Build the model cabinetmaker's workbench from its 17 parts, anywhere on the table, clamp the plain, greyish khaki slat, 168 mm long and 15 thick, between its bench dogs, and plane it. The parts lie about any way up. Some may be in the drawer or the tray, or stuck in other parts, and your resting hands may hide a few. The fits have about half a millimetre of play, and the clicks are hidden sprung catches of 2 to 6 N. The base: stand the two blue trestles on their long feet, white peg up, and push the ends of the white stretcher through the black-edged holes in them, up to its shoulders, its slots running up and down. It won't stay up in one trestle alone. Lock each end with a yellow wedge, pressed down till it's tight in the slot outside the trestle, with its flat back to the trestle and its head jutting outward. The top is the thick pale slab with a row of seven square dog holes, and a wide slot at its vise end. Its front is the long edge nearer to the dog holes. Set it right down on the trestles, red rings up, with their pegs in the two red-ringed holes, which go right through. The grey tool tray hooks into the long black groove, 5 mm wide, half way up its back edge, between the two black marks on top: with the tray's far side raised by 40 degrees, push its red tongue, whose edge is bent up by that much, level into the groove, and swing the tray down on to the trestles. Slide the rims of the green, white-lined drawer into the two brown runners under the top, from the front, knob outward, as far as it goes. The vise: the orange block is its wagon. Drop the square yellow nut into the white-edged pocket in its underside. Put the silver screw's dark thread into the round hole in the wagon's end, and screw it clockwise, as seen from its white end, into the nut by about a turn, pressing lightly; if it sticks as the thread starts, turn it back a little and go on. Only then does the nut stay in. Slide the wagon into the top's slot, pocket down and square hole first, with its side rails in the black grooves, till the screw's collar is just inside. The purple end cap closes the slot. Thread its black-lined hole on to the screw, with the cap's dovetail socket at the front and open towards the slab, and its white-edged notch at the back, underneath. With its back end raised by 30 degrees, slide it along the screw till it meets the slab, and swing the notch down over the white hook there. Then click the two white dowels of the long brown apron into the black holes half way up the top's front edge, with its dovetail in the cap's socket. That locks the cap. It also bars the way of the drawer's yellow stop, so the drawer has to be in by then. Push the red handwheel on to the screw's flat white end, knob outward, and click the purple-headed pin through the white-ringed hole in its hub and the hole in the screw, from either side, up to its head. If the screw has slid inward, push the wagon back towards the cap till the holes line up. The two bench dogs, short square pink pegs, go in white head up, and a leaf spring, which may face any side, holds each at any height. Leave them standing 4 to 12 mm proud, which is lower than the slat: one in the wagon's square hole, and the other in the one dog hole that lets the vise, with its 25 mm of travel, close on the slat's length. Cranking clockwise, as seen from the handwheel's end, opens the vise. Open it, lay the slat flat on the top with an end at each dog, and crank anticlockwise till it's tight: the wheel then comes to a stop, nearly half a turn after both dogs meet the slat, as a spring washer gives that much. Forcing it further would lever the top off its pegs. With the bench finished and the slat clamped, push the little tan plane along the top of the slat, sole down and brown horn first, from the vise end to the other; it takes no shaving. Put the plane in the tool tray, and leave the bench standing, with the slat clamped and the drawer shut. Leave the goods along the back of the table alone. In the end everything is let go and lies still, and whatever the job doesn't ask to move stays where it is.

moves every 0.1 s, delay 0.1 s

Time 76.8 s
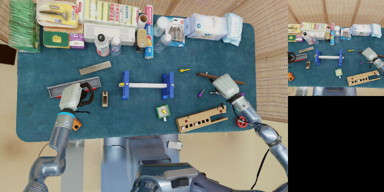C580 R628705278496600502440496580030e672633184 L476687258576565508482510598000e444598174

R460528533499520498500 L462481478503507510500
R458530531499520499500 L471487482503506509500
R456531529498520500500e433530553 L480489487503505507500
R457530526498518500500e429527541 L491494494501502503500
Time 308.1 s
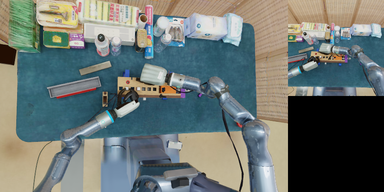C580 R537701276477590463404486526000e616623228 L518693266501552586600503497016e447642178

R507513497500500496500 L526477489485499499500
R507512497500500496500 L532485490481498500500
R507512497500500496500 L523499498487499500500
R507512497500499496500 L510511505495500500500
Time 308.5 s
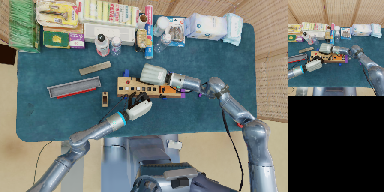C580 R537701276477590463404486526000e617623228 L529686263502568573600500498016e444632182

R507512497500499497500 L501512505
R507512497500499497500 L503501500
R507512497500500496500 L502498499
R507513497500500496500 L502499499
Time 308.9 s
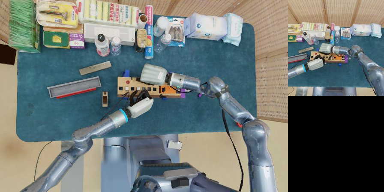C580 R537701276477590463404486525000e617623228 L530689264501570571600501499016e445633185

R507512497500500496500 L502499499
R507512497500500496500 L502498499
R507512497500500496500 L501499499
R507512497500500496500
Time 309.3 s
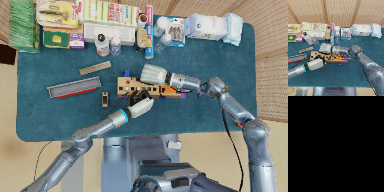C580 R537701276477590464404486526000e617623228 L530689264501570571600500498016e445633185

R507512497500499496500
R507512497499499497500
R507512497500499496500
R507513497500500496500
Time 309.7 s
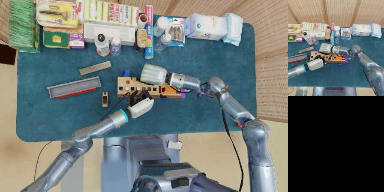C580 R537701276477590463404486525000e617623228 L530689264501570571600500498016e445633185

R507512497500500496500
R507512497500500496500
R507512497500500496500
R507512497500500496500
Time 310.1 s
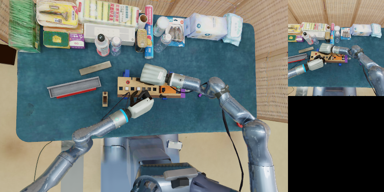C580 R537701276477590463404486526000e617623228 L530689264501570571600500498016e445633185

R507512497500500496500 L501507504500500500516
R506512497500499497500 L501514507500501500516
R506512497500499497500 L501517507500501501509
R507512497499500496500 L502515507
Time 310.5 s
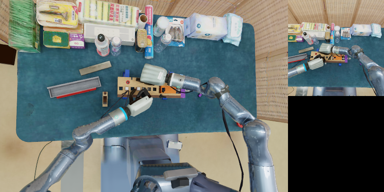C580 R537701276477590464404486525000e617623228 L530693266501570571600500498028e447635186

R507512497499500496500 L502511505
R507512497500500496500 L502507503
R507512497500499496500 L502503501
R507512497500500496500
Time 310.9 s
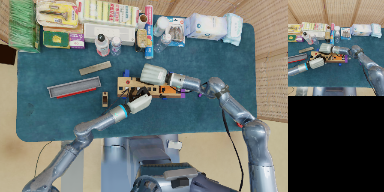C580 R537701276477590463404486526000e617623228 L530697268501571571600500498029e448638188

R507513497500499496500
R507513497500500496500
R507513497500499496500
R507512497500500496500
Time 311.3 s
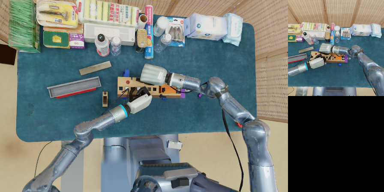C580 R537701276477590463404486526000e617623228 L530697268501570571600500498029e448638189

R507512497500500496500
R507512497500500496500
R507512497500500496500 L500500500500500500467
R507512497500500497500 L500500500500500500467
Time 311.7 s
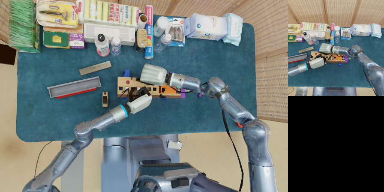C580 R537701276477590464404486525000e617623228 L530697268501570571600501498013e449638189

R507512497500500497500 L500500500500500500492
R506512497499500496500 L501500499500500500493
R506512497499499496500 L500500500500500500493
R507512497500499496500
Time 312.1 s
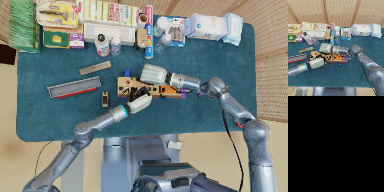C580 R537701276477590463404486526000e617623228 L530697268501570571600501498013e449638189

R507513497500499496500
R507512497500500496500
R507512497500500496500
R507512497500500496500
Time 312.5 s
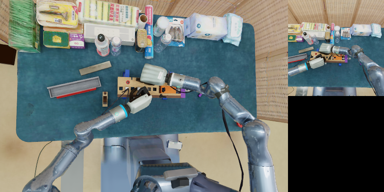C580 R537701276477590463404486526000e617623228 L530697268501570571600501498013e449638189

R507512497500500497500
R507512497500500497500
R507512497500500496500
R507512497500500496500 L500497500
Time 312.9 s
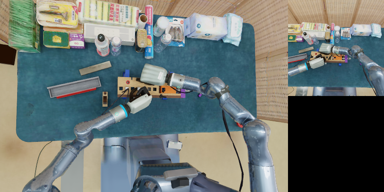C580 R537701276477590464404486526000e617623228 L530697268501570571600501498013e448638189

R506512497500499496500 L500494500
R506512497500499496500 L501491499
R507512497500500496500 L501490500
R507512497500500496500 L500491500
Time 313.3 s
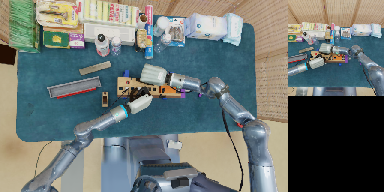C580 R537701276477590463404486525000e617623228 L530695268501570571600501497013e448636189

R507512497500500496500 L500491500
R507512497500500497500 L500491500
R507512497499500497500 L501491500
R507512497499500496500 L500491501
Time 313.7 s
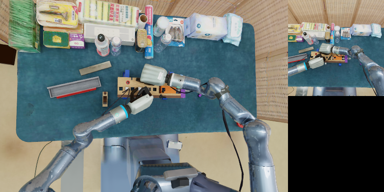C580 R537701276477590464404486526000e617623228 L531692268502570571600501497013e447634188

R507512497500499496500 L498491502
R507512497500499496500 L498494502
R507513497500499496500 L499498502
R507513497500499496500 L499499502
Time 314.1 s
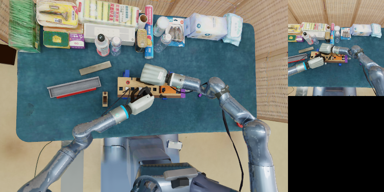C580 R537701276477590463404486526000e617623228 L531689267502570571600501497013e447632188

R507513497500499496500 L499499502
R507513497500500496500 L499499502
R507513497500500496500 L499499502
R507513497500500496500
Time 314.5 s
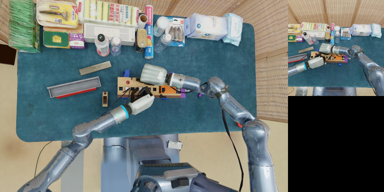C580 R537701276477590463404486525000e617623228 L531689268502570571600501497013e447632189

R507512497500500496500
R507512497500500496500
R507512497500500496500
R507512497500499496500
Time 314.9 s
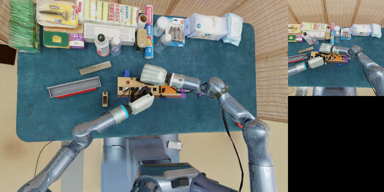C580 R537701276477590464404486526000e617622228 L531689268501570571600501497013e447632189

R507502497500499496500
R507491497500500496500
R522483495501502497500
R534477495502504498500
